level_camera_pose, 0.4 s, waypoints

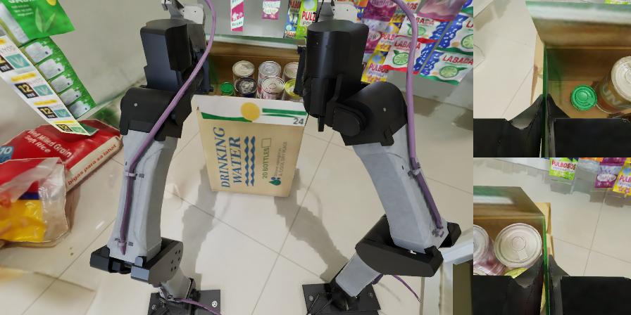R 159 278 460, 17 14 97, 98 -1 -17, 4. L -89 288 491, 10 17 98, 99 2 -11, 3. Camera 797, -2 78 63, 100 2 0
R540569365517514597598499483004 L478572373510517598599502489003

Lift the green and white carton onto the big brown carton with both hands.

R539571379512513598599500488000 L478572385509514599599503490000
